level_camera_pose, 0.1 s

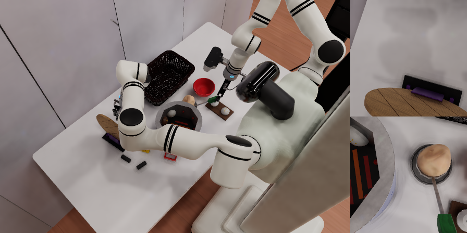R 186 1021 738, -16 98 8, 45 0 89, 39. L -206 993 600, -27 96 8, 88 28 -38, 35. Camera 1202, 0 85 53, 100 0 0
R547755434484598508545500589039 L449748400473596508588528462035

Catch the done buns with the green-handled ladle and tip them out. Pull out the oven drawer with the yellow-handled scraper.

R546755434484598508545500589040 L451748400471595507578528444036
